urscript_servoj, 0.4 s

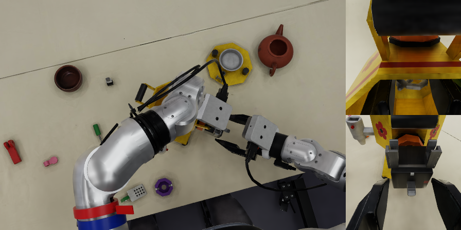R joints -20 -87 51 -28 58 -10 10, 242 -100 91, 53 75 -40, 82 -57 2, 47. L joints -111 18 -97 21 -28 32 -71, 295 -22 100, 0 0 -100, -83 55 0, 33. Camera 139 34 833, 21 -5 -98, -22 -97 0
servoj([-0.3461, -1.5211, 0.8917, -0.4803, 1.0155, -0.1755, 0.1674]) # right
rq_move(105) # right
servoj([-1.9394, 0.3229, -1.6939, 0.3649, -0.4903, 0.5592, -1.2474]) # left
rq_move(150) # left

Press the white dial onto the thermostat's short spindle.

servoj([-0.3285, -1.7112, 0.8628, -0.4213, 0.9797, -0.2721, 0.3913]) # right
rq_move(102) # right
rq_move(255) # left
